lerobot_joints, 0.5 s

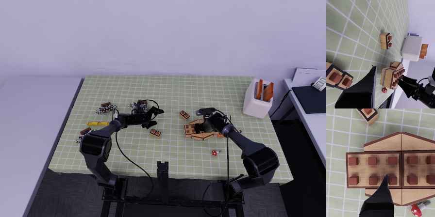R joints 26 85 -55 -9 47 25, 296 -183 107, 30 1 -95, 12 -99 3, 77. L joints -10 94 -48 -91 42 32, 353 85 139, 41 -76 -50, 25 -43 87, 91. Camera -195 18 1016, 57 4 -82, 3 -100 -2
{"right_j1.pos": 25.6, "right_j2.pos": 85.2, "right_j3.pos": -54.9, "right_j4.pos": -9.4, "right_j5.pos": 47.2, "right_j6.pos": 24.8, "right_grip.pos": 77, "left_j1.pos": -9.5, "left_j2.pos": 93.6, "left_j3.pos": -47.7, "left_j4.pos": -91.0, "left_j5.pos": 41.8, "left_j6.pos": 31.8, "left_grip.pos": 91}

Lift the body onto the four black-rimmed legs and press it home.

{"right_j1.pos": 18.2, "right_j2.pos": 84.0, "right_j3.pos": -54.1, "right_j4.pos": -8.4, "right_j5.pos": 45.1, "right_j6.pos": 25.0, "right_grip.pos": 36, "left_j1.pos": -9.5, "left_j2.pos": 93.6, "left_j3.pos": -47.7, "left_j4.pos": -91.0, "left_j5.pos": 41.8, "left_j6.pos": 31.8, "left_grip.pos": 91}
